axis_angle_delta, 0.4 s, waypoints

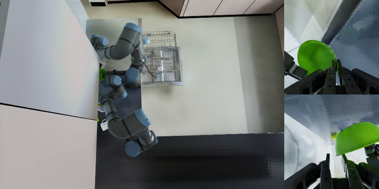R 342 -346 998, 9 92 -37, -99 14 9, 28. L 256 -299 963, 47 -30 -83, -50 69 -53, 6. Camera -76 141 2418, 0 -20 -98, -100 2 0

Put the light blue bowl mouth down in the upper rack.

right position: 0.0 0.0 -0.2; rotation: 0.40 0.92 -0.03 0.1; gripper: 2.5
left position: 0.0 0.0 0.0; gripper: 0.0
